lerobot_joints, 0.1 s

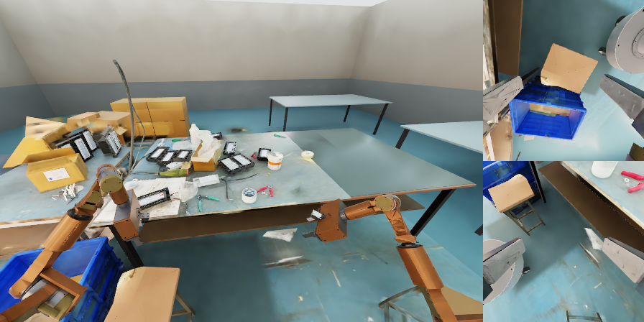R joints 137 -70 -79 -96 55 98 -37, 654 -279 135, 31 56 -77, 87 -49 -1, 84. L joints 27 73 -75 -100 -43 131 16, 613 393 165, 1 -1 -100, -90 -44 0, 84. Base. Head 0 31. Camera 202 -1 716, 86 0 -50, -1 -100 -1
{"right_j1.pos": 136.6, "right_j2.pos": -69.6, "right_j3.pos": -78.8, "right_j4.pos": -95.6, "right_j5.pos": 54.7, "right_j6.pos": 97.5, "right_j7.pos": -37.4, "right_grip.pos": 100, "left_j1.pos": 27.3, "left_j2.pos": 73.5, "left_j3.pos": -74.5, "left_j4.pos": -100.0, "left_j5.pos": -43.1, "left_j6.pos": 131.0, "left_j7.pos": 15.6, "left_grip.pos": 100, "forward.pos": 0.0, "left.pos": 0.0, "turn_left.pos": 0.0, "pan.pos": 0.0, "tilt.pos": 30.6}

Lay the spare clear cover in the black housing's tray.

{"right_j1.pos": 136.6, "right_j2.pos": -69.6, "right_j3.pos": -78.8, "right_j4.pos": -95.7, "right_j5.pos": 54.7, "right_j6.pos": 97.5, "right_j7.pos": -37.4, "right_grip.pos": 100, "left_j1.pos": 27.3, "left_j2.pos": 73.5, "left_j3.pos": -74.6, "left_j4.pos": -100.0, "left_j5.pos": -43.1, "left_j6.pos": 131.0, "left_j7.pos": 15.6, "left_grip.pos": 100, "forward.pos": 9.8, "left.pos": -0.9, "turn_left.pos": -0.1, "pan.pos": 0.0, "tilt.pos": 30.6}
